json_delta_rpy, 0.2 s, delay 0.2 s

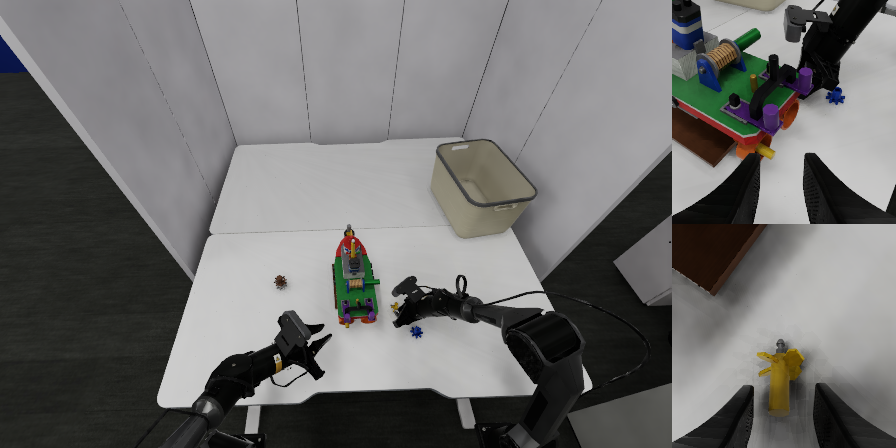R 353 -128 30, 34 34 -88, 59 -80 -8, 35. L 226 111 200, 52 -72 -46, -82 -58 -1, 26. Camera -45 70 929, 65 0 -76, -3 -100 -3

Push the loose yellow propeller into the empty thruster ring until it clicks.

{"right": {"position": {"x": 0.5, "y": 0.0, "z": 0.6}}}
